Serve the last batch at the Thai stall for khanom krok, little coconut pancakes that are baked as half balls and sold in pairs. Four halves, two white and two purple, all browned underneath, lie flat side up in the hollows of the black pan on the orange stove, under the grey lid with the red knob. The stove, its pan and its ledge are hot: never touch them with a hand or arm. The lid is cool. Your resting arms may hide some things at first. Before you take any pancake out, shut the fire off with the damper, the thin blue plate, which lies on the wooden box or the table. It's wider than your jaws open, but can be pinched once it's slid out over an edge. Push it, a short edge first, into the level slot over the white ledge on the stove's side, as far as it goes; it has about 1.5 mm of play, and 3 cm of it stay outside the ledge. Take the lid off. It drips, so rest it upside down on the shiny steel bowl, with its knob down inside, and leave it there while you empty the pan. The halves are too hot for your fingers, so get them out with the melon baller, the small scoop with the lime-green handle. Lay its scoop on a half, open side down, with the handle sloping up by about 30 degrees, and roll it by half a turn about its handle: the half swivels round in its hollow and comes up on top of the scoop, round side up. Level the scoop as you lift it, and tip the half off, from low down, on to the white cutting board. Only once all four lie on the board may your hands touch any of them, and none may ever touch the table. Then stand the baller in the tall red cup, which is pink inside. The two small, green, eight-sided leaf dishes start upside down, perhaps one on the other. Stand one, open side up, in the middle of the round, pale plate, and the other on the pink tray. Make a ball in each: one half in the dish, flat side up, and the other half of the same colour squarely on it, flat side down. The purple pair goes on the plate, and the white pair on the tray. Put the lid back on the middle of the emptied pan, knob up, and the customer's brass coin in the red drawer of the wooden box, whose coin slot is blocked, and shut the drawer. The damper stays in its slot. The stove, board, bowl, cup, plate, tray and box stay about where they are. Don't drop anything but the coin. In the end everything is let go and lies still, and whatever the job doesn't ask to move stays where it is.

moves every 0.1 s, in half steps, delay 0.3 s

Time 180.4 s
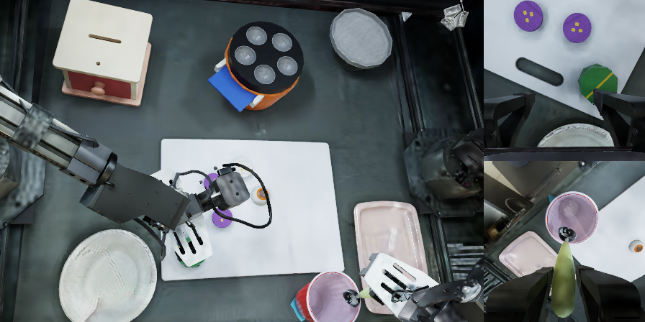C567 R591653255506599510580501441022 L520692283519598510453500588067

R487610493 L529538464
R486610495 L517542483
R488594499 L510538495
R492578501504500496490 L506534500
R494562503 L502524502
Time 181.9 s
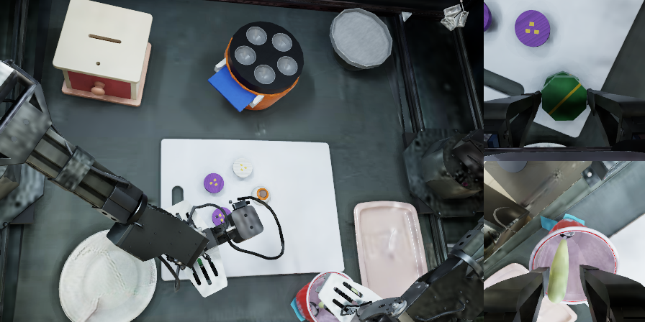C567 R587680251504599509581502442031 L528701273520597510455500589052

R499518508 L498510504
R499518508 L498510504
R497518508 L498510504
R497518508 L498510504
R499514508 L498508504
R500510506 L498508504
R500510506 L498508504
R500510506 L498508504
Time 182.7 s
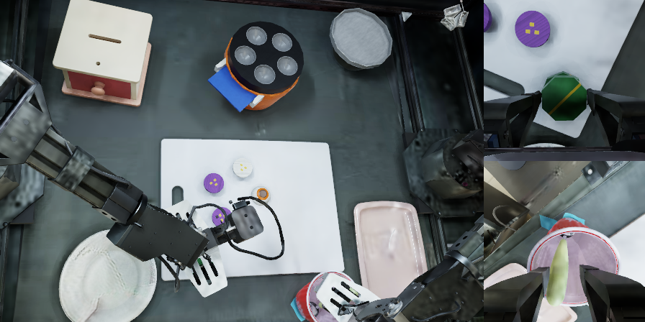C567 R587682251505599510581502442031 L528701273520597510455500589052

R500510506 L498508504
R500510506 L498508504
R500510506 L498508504
R500510506 L498508504
R500510506 L498508504
R500510506 L498508504
R500510506 L498508504
R498484504 L507476515521514494490
R496456504 L516444523539530485490
R490428497 L526424528556538479490
R490416495 L536410523563542471490
R477438514490508519536 L534418523569542470490
R465466535481516539536 L532424521571540472490
R449480560469524562524 L526434520572540474490
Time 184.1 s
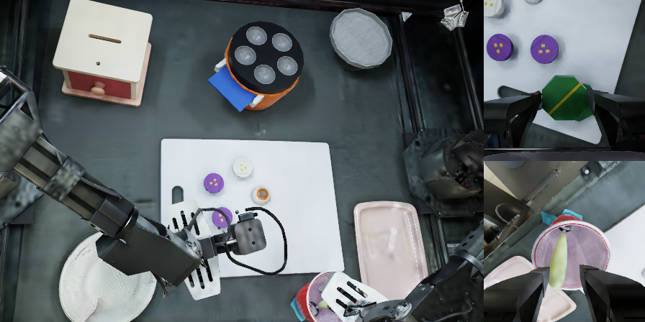C567 R586671251506599511581501441031 L530693279532589534474474593052

R442486575462528573506 L520444522574538476490
R437486581458526575500 L517454517576538476490
R439490581456524573500 L513456515576536476490
R439494583454522568500 L511460513576538476490
R439494581455518564500 L511460511576538476490
